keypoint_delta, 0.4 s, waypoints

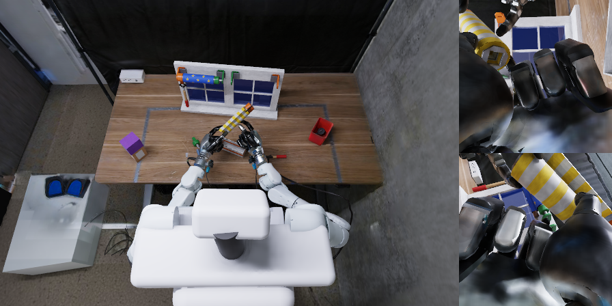R 29 1058 693, -70 -60 38, 4 -57 -82, 52, tips -28 -131 246, -26 -195 247, -5 -142 145, 20 -138 143, 37 -147 131. L -34 1082 674, 86 -39 32, -5 56 83, 40, tips -45 142 232, -45 193 230, -20 155 132, 0 156 130, 15 166 116. Camera 1308, -1 89 46, 100 2 0

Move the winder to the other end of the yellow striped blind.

R482489506503502507503496500t500499500i500501500r500500500 L500500500501485479499513520t500500500i500500500
